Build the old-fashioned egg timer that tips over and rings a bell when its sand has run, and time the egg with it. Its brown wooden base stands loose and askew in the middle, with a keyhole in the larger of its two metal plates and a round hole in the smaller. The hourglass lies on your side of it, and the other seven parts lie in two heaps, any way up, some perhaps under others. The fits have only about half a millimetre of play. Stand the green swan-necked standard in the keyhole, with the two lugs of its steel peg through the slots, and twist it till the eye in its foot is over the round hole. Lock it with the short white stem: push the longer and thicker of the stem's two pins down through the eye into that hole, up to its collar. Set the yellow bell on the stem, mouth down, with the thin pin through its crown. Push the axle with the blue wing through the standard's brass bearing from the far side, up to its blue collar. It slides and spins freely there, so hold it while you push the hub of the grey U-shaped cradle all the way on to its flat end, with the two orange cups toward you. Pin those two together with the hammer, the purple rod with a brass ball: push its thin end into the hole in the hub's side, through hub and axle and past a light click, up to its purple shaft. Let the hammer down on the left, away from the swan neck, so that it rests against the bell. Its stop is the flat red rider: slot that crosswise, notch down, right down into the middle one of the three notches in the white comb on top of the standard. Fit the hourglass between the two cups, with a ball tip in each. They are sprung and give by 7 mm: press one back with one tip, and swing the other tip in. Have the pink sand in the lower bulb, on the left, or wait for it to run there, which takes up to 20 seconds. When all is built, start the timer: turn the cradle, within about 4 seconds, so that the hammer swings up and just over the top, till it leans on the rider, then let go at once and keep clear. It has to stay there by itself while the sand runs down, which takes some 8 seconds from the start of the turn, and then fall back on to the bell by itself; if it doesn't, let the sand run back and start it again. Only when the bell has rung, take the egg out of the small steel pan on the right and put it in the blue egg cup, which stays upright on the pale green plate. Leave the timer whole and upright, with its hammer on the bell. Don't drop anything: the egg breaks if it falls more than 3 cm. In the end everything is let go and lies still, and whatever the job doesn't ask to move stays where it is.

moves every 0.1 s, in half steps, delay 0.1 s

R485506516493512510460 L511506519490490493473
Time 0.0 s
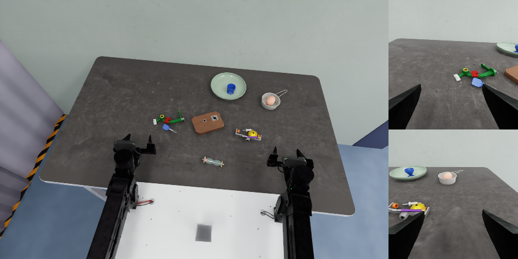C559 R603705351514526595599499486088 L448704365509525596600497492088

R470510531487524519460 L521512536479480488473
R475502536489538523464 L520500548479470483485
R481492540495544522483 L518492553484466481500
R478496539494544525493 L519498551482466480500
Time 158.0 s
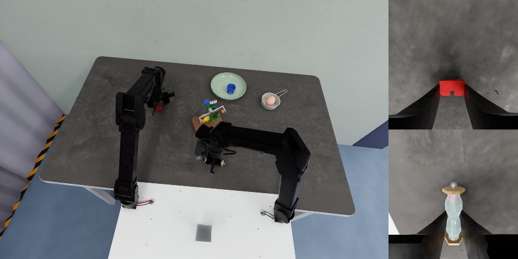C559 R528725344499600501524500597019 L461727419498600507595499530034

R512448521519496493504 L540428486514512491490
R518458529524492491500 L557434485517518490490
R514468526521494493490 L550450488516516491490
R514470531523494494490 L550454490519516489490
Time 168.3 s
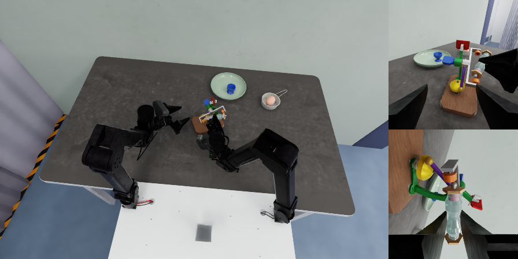C559 R530702389504508600467406509019 L495698390582521553555497416069

L451522481488484517500
L452518482491484518500
L471516489492490512500
L475514489493492510500
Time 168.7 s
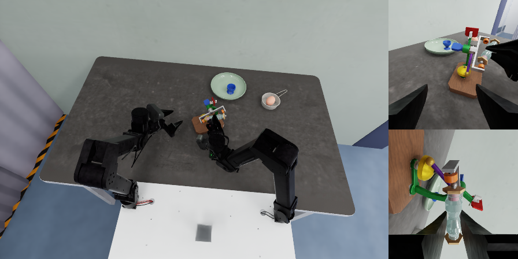C559 R530702389504508600466406509019 L487701387574532559563497422069

L473512490495492509500
L473510490495492509500
L479510492495494509500
L483508492497496508500
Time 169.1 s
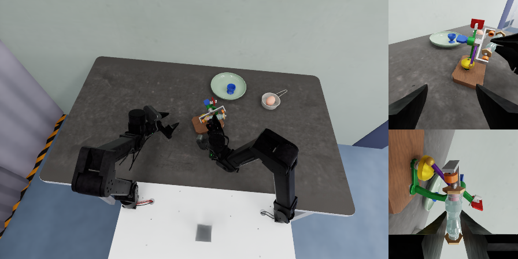C559 R530702389504508600466406509019 L483702385570537561567498425069

L484508494496496506500
L484506494498496505500
L484506494498496505500
L487504495498496505500
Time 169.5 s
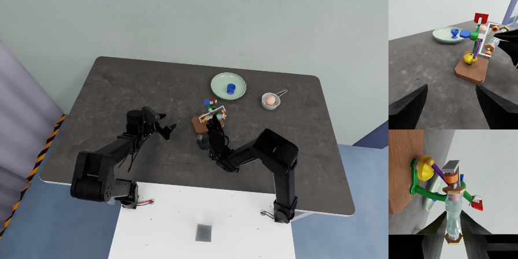C559 R530702389504508600466406509019 L480703384567541562569499427069

L492502497
hold
hold
hold
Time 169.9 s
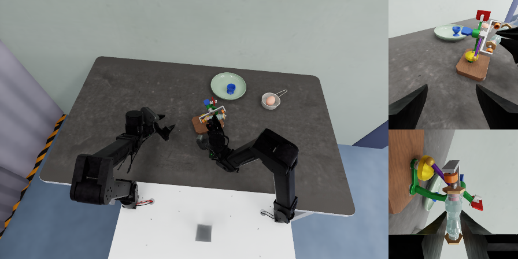C559 R530702389504508600466406509019 L479704384565542563570499428069

hold
R499504498
R498506496498498501500
R496506495
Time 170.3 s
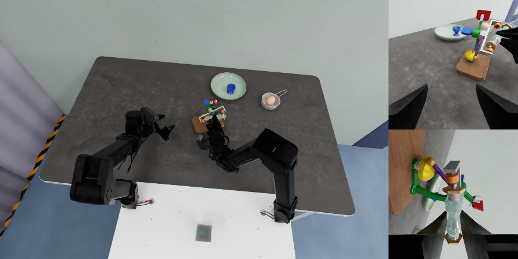C559 R530702389504508600466406509019 L478704384565542563570499428069

R493504494
R491504495500496500500
R490506498
R488504499502494499500
